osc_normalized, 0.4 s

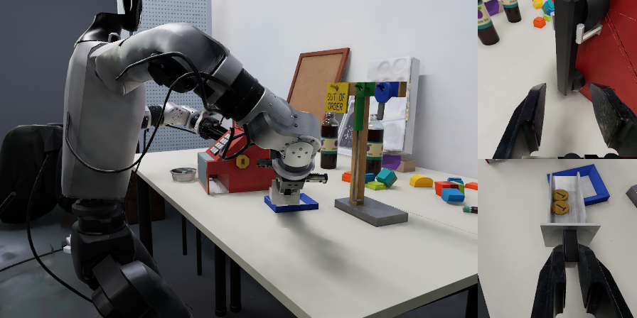R 262 -243 75, 32 68 -66, 90 -44 -3, 12. L 349 206 106, 54 -76 -35, -81 -59 2, 41. Camera -95 -803 259, 42 89 -19, 91 -42 -1

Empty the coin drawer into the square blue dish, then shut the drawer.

[0.010, -0.007, -0.004, -0.008, 0.000, -0.008, 1.00, 0.000, 0.000, 0.000, 0.000, 0.000, 0.000, -0.01]
